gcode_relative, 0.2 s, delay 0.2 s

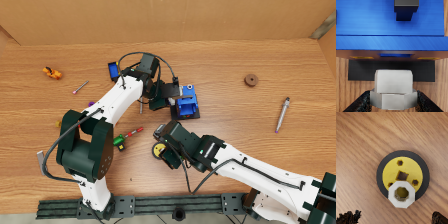R 182 34 104, 15 42 -89, 76 -63 -17, 52. L 378 27 94, 6 -51 -86, -100 -9 -1, 31. Camera 62 39 785, 37 -2 -93, -3 -100 1

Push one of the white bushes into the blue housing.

T1 G91 G1 X-4.5 Y-0.2 Z-3.4 A-0.4 B-2.2 C0.5 S53.2
T2 G91 G1 X0.0 Y0.0 Z0.0 A0.0 B0.0 C0.0 S0.0
